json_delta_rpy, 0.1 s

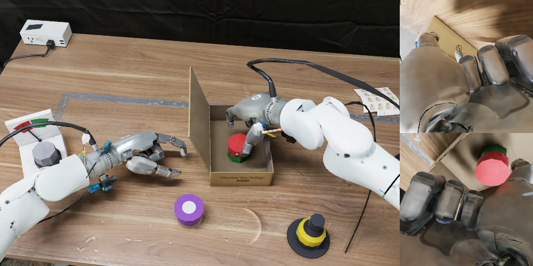R 604 5 71, 1 1 -100, -94 -35 -1, 76, tips -52 -124 234, -49 -213 234, -13 -144 130, 6 -146 130, 25 -150 123. L 533 147 52, -10 -82 -57, 99 -12 0, 41, tips -39 138 237, -39 188 236, -12 143 138, 9 144 134, 28 149 125. Camera 25 52 849, 60 6 -80, 9 -100 0

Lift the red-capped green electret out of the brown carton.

{"right": {"position": {"x": -0.8, "y": 0.8, "z": -2.2}, "grip": 0.83}}
